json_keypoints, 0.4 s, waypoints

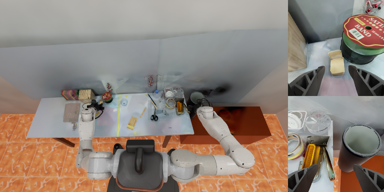R 465 -402 141, 64 6 -76, 9 -100 0, 60. L 545 403 43, 75 -10 -65, -13 -99 0, 40. Camera -81 -35 1263, 50 3 -87, 1 -100 -2
{"right": {"points": [388.0, -409.3, 233.2, 461.3, -362.3, 141.4, 468.7, -442.3, 141.4]}, "left": {"points": [455.5, 414.5, 121.4, 541.6, 373.0, 42.8, 549.3, 433.0, 42.8]}}

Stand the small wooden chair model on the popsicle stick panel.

{"right": {"points": [388.2, -409.4, 233.4, 461.4, -362.3, 141.5, 468.7, -442.4, 141.5]}, "left": {"points": [473.7, 411.7, 95.6, 560.3, 372.5, 17.0, 567.2, 429.4, 17.2]}}
